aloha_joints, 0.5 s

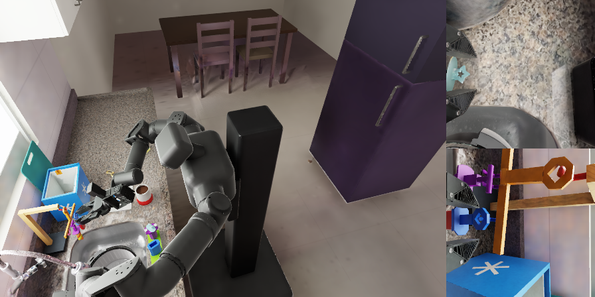R joints -54 -47 83 -117 -80 0 -71, 550 -124 113, 90 -4 -43, -4 -100 0, 44. L joints 65 136 37 -100 149 25 48, 471 306 20, 22 21 -95, 2 -98 -21, 45. Camera 96 690 1164, -19 -70 -69, -96 26 0
[1.132, 2.381, 0.649, -1.739, 2.592, 0.437, 0.839, 0.42, -0.946, -0.823, 1.440, -2.042, -1.395, -0.005, -1.248, 0.41]

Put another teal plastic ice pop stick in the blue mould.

[1.139, 2.382, 0.648, -1.740, 2.582, 0.427, 0.836, 0.00, -0.946, -0.823, 1.440, -2.042, -1.395, -0.005, -1.248, 0.42]
